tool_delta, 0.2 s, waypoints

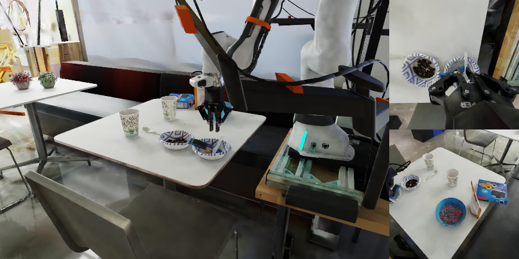R 76 371 919, 2 100 -1, 88 -2 -48, 22. Camera 464, 0 38 93, 100 0 0

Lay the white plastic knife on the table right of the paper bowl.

R497512498503499490499
